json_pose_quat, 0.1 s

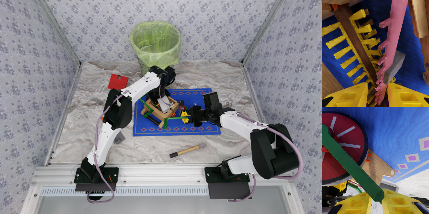R 268 -118 86, 25 70 -67, -91 -6 -40, 10. L 378 13 56, 1 2 -100, -50 87 1, 20. Camera -112 -2 853, 50 0 -87, 0 -100 -1
{"right": {"position": [0.268, -0.118, 0.086], "rotation": [0.383, -0.717, 0.567, 0.132], "gripper": 0.010}, "left": {"position": [0.378, 0.013, 0.056], "rotation": [0.010, -0.256, 0.967, 0.010], "gripper": 0.020}}

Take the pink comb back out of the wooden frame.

{"right": {"rotation": [0.383, -0.717, 0.567, 0.131], "gripper": 0.000}, "left": {"position": [0.378, 0.011, 0.056], "rotation": [0.013, -0.256, 0.966, 0.009], "gripper": 0.000}}
